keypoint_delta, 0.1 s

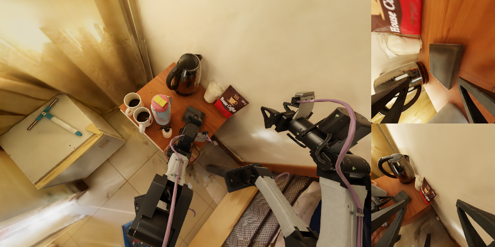R 381 424 178, -18 56 81, 98 -1 22, 90. L 115 672 178, 33 58 74, -24 81 -53, 88. Camera 743, 11 96 24, 99 -11 0

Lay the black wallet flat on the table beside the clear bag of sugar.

R500500500500500500500500500 L491455478491513479499517498
